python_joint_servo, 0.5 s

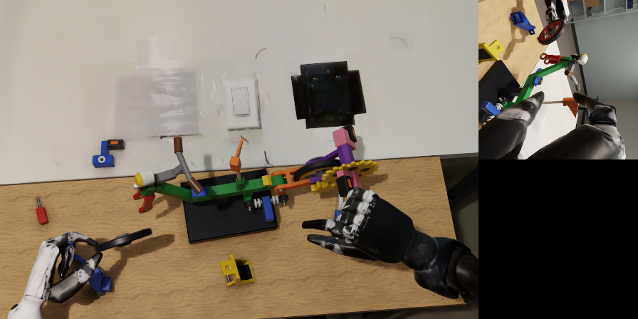R joints -36 -63 50 -30 -30 -4 -36, 331 -108 277, 29 90 -33, 28 26 93, 31, tips 15 86 170, 14 133 189, 6 91 124, -8 97 116, -31 110 118. L joints -7 59 -36 -17 -23 -14 24, 372 220 162, 25 -97 -4, 94 23 25, 11, tips -11 101 161, -12 140 168, -3 110 116, 11 112 111, 35 114 109. Camera 139 15 1118, 35 -4 -94, -12 -99 0
right.servo_j([-0.621, -1.098, 0.871, -0.520, -0.518, -0.075, -0.621])
right.gripper.move(0.031)
right.move_thumb(0.015, 0.086, 0.170)
right.move_index(0.014, 0.133, 0.189)
right.move_middle(0.006, 0.091, 0.124)
right.move_ring(-0.008, 0.097, 0.116)
right.move_little(-0.031, 0.110, 0.118)
left.servo_j([-0.129, 1.025, -0.624, -0.289, -0.401, -0.252, 0.426])
left.gripper.move(0.011)
left.move_thumb(-0.011, 0.101, 0.161)
left.move_index(-0.012, 0.140, 0.168)
left.move_middle(-0.003, 0.110, 0.116)
left.move_ring(0.011, 0.112, 0.111)
left.move_little(0.035, 0.114, 0.109)

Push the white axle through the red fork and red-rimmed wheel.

right.servo_j([-0.622, -1.209, 0.889, -0.579, -0.661, -0.009, -0.497])
right.gripper.move(0.040)
right.move_thumb(0.015, 0.087, 0.170)
left.servo_j([-0.151, 0.974, -0.554, -0.042, -0.594, -0.288, 0.208])
left.gripper.move(0.000)
left.move_thumb(-0.011, 0.101, 0.162)
